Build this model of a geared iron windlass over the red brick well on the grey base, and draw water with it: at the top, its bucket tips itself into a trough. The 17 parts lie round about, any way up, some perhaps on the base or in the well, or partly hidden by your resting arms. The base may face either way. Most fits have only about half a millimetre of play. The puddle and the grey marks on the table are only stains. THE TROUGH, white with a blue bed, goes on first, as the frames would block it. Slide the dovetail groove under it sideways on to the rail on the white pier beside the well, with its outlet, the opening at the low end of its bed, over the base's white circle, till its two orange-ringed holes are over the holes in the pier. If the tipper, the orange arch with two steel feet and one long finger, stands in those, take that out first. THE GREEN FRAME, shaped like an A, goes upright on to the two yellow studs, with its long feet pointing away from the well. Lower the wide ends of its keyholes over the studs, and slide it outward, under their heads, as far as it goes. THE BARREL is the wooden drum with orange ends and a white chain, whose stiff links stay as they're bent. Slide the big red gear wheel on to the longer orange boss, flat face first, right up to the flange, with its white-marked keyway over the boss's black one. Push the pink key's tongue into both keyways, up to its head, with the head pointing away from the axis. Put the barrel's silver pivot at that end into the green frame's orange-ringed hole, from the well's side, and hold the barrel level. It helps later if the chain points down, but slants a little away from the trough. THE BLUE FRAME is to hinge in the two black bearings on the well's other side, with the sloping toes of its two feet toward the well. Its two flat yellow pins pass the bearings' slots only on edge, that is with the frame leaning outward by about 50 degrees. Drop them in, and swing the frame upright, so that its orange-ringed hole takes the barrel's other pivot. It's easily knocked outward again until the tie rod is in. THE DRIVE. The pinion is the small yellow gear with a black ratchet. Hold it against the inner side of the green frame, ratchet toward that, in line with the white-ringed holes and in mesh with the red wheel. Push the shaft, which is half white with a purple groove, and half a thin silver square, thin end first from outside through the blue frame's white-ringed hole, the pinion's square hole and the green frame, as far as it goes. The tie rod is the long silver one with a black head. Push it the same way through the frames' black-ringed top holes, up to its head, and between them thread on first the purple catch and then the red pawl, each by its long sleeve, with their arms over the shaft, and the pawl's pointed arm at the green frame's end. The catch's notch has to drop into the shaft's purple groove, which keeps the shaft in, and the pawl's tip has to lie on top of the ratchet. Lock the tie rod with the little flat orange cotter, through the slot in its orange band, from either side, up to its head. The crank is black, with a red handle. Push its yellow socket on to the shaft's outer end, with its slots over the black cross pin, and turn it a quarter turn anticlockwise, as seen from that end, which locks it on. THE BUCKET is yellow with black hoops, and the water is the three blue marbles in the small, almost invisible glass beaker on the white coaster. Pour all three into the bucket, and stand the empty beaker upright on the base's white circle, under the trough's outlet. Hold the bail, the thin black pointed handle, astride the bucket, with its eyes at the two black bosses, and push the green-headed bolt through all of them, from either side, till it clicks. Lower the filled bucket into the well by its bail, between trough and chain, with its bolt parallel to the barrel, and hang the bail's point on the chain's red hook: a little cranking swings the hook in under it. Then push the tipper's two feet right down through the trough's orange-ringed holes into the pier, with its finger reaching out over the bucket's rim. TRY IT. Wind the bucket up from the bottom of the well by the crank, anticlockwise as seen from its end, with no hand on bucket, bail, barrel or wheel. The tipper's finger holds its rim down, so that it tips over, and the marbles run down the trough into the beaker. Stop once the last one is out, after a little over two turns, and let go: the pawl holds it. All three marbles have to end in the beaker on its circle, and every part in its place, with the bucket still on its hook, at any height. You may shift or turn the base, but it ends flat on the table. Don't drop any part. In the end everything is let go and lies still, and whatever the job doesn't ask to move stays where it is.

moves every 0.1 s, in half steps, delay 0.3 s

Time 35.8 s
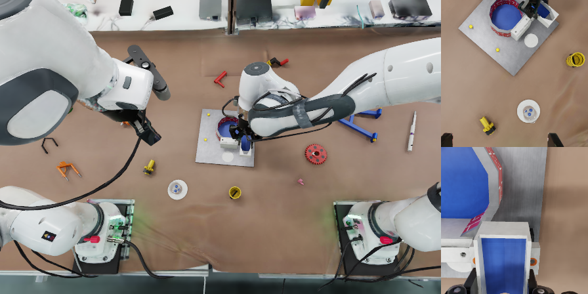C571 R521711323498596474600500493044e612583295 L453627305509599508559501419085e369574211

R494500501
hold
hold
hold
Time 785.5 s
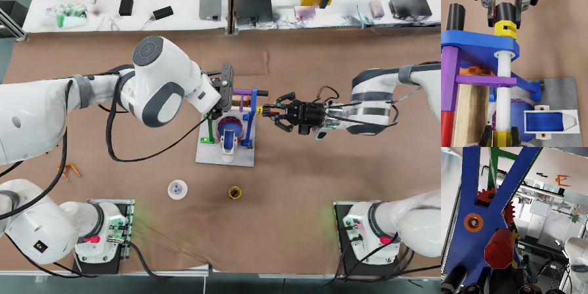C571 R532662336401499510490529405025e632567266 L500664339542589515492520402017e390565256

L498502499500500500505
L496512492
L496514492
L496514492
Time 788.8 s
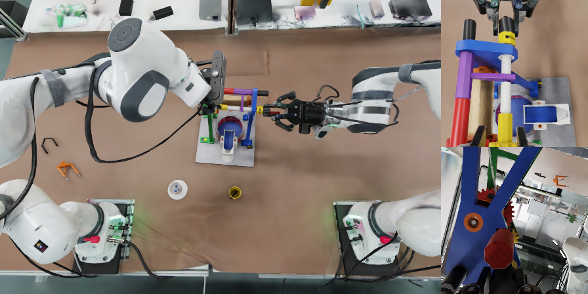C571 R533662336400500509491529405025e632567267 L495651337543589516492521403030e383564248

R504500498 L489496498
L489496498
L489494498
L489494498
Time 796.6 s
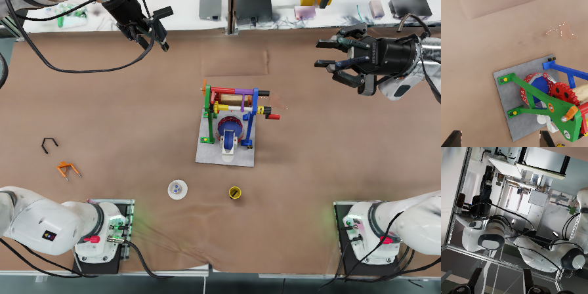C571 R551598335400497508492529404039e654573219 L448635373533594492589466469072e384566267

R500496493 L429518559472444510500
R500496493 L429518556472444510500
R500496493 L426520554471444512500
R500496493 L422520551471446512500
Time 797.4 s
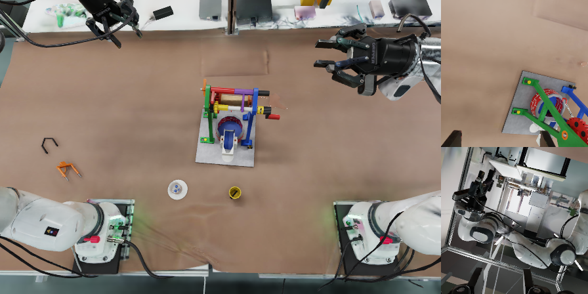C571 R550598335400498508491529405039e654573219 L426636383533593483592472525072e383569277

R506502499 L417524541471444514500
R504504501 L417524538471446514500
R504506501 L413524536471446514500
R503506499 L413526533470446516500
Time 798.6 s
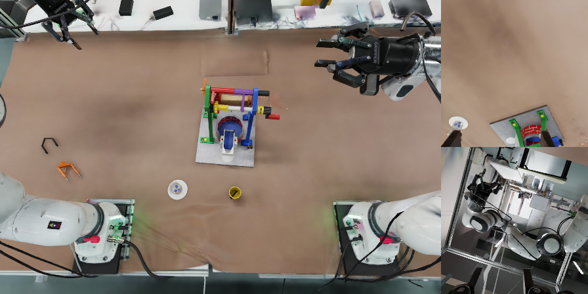C571 R550597334400500509491530405039e654574217 L389640388536589472551506586072e377575290

R503506499 L466520518486478510500
R503506499 L466520518488480511500
R503504499 L468522519489480509500
R503502499 L468522519489480509500
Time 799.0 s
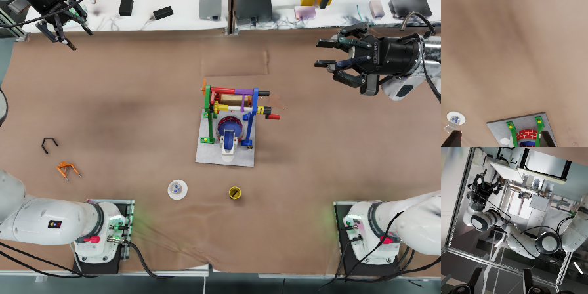C571 R550597334400500509491530405039e654574217 L385641388536588471542512590072e376576292

L469522518487482508500
L472522517489484509500
L476520518490486508500
L482520519493488507500
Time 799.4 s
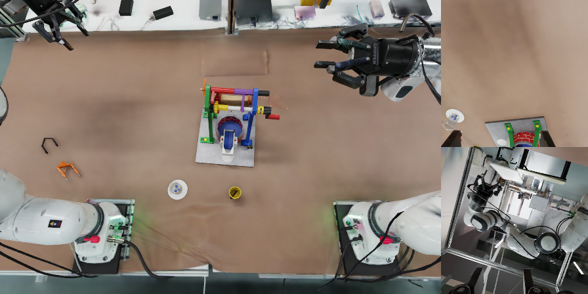C571 R550597334400500509491529405039e654574217 L382641388537588470536516592072e376576293

L485520519493490507500
L487520520494492506500
L487520520494492506500
L487520520494492506500
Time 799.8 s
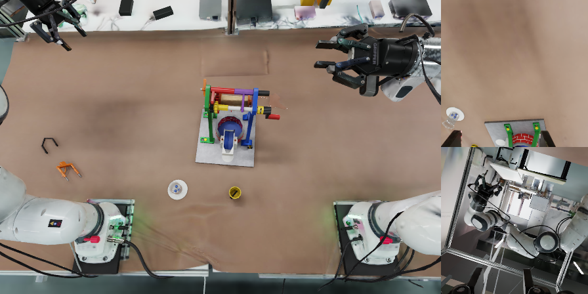C571 R550597334400500509491529405039e654574217 L380641388537588470534518593072e375576293

L485520519494492506500
L486518517494492506500
L486518517494492506500
L486518517494492506500
L486518517494492506500
L485520519494492506500
L488518518497494505500
L493514514497496505500
L496508509
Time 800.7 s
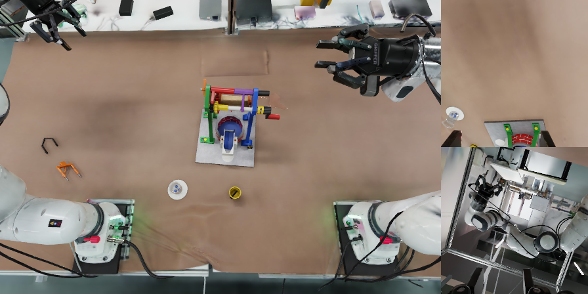C571 R551597334400500510491529405039e654574217 L380641388537588470533518593072e375577294

L498504506
L498502503
L498504503
L498504503
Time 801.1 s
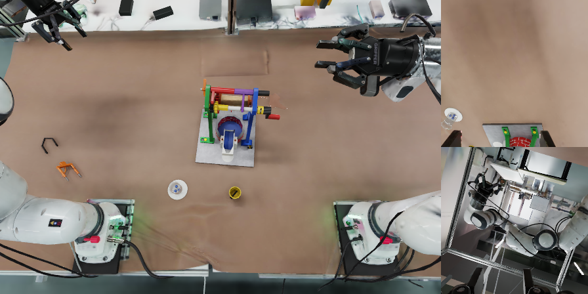C571 R551597334400500510491529405039e654574217 L379643390536588469531520593072e375578296

L498504503
L498504503
L498504503
L498506503
L498506503
L498504503
L498504503
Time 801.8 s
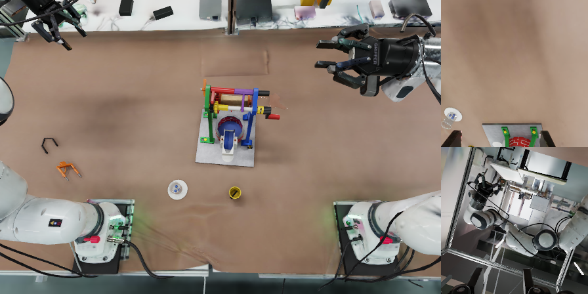C571 R551597334400500510491529405039e654574217 L379643390536588469530520593072e375578296

hold
L472506498492486504500
L447510493484472509500
L423512489478460512500
L411514489474456514500
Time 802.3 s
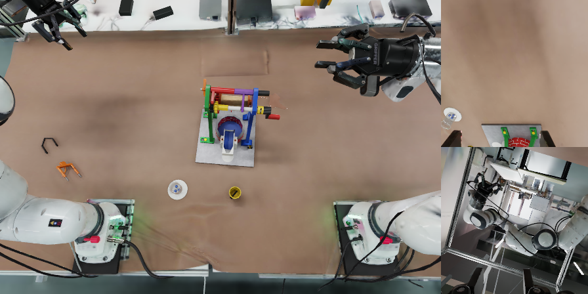C571 R551597334400500509491529405039e654574217 L378644390536588469529521593072e375579297

L410514488473454515500
L417514488473454515500
L420514487474454517500
L422514487474456517500
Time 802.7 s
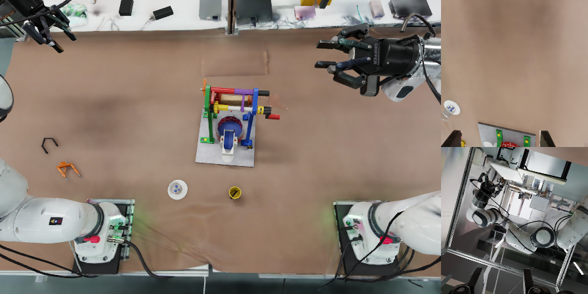C571 R551597334400500509491529405039e654574217 L368645388537586466509533594072e372580298

L423514482473456515500
L422514479472456517500
L422516479472454517500
L422516479472454517500
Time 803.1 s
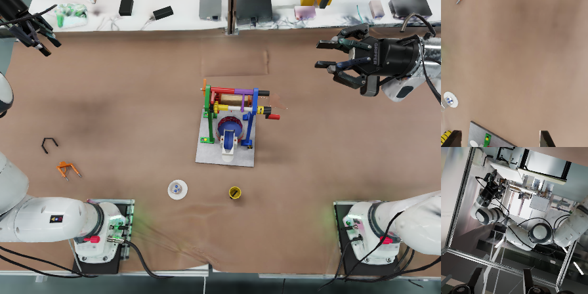C571 R551597334400500509491529405039e654574217 L357647385538585464487544589072e369582301

L425516476472456517500
L426516474472456517500
L427518473472456517500
L426518470471456519500
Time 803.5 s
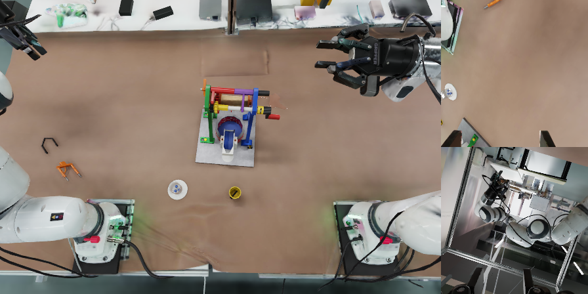C571 R551597334400500509491529405039e654574217 L344649380540582460461555574072e364586304

L427520468471456519500
L429520467471456519500
L431522466469458520500
L432522464469458520500
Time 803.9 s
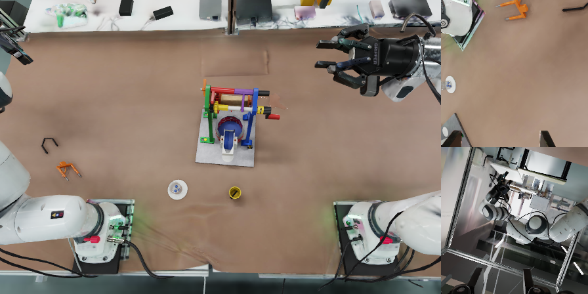C571 R551597334400500509491529405039e654574217 L332651375543580457441561553072e360589306

L434524463469458520500
L433524460468458522500
L434526458468460522500
L435528457467460521500
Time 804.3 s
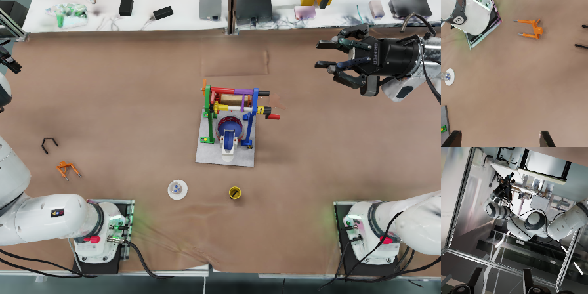C571 R551597334400500509491529405039e654574217 L322654370545577455426561529072e356592308

L436532455466460523500
L436536452466460523500
L439540452464462524500
L441542448464462524500
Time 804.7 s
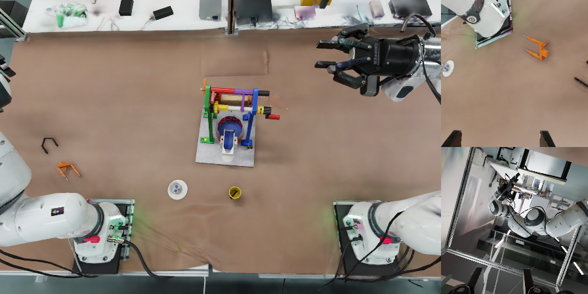C571 R551597334400500509491529405039e654574217 L313658364548574453417555502072e353595309

L444548448463464523500
L444552443463464523500
L447562443463464523500
L448568441462466525500
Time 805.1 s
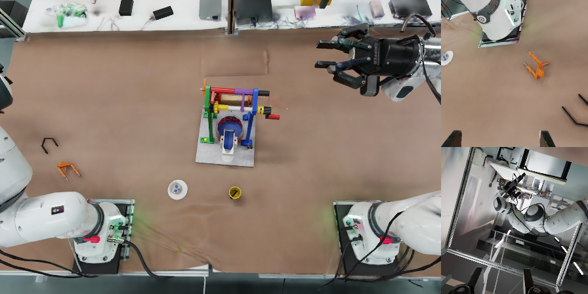C571 R551597334400500509491529405039e654574217 L306663358550571451414546479072e350598311

L462552453472476517500
L466560458474478517500
L467568459476478518500
L467572459475478519500e504536522
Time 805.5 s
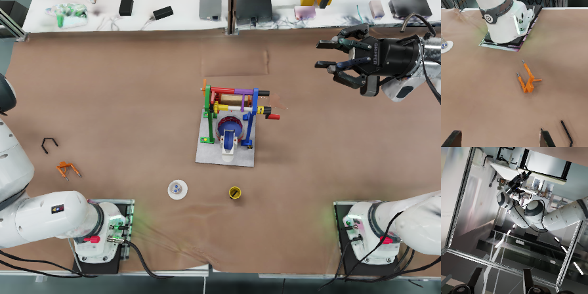C571 R551597334400500509491529405039e654574217 L299672350553567447417529453072e346604313

L471584461477480516500e508544527
L473592465480482515500
L478600468482484517500
L483580474486488514500
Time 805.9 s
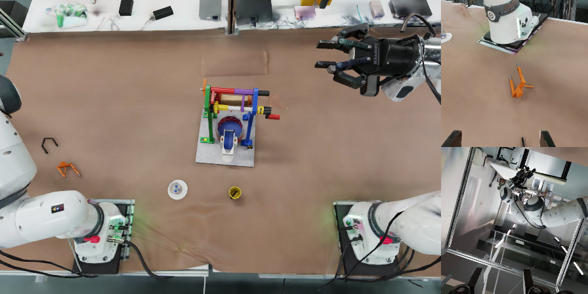C571 R551597334400500509491529405039e654574217 L295681345555563445421517441072e344609315

L488578478489490512500e517544526
L491580482491492511500e517548526
L488588482492492512500
L489570483493496510500
